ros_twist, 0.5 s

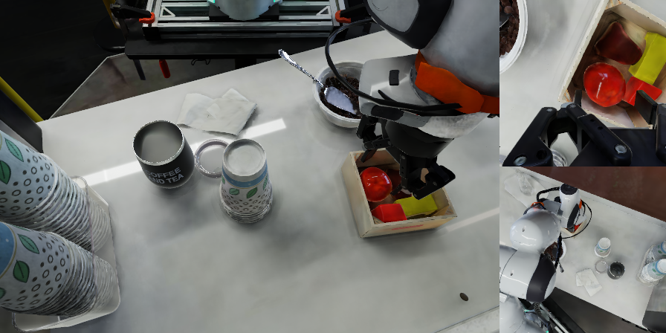R 523 223 77, -1 0 -100, 84 54 -1, 62. Camera 745 21 532, -46 -1 -89, 0 100 -2

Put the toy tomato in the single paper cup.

twist: {linear: {x: 0.001, y: 0.000, z: -0.016}, angular: {x: 0.00, y: 0.00, z: 0.00}}
gripper: {position: 0.062}
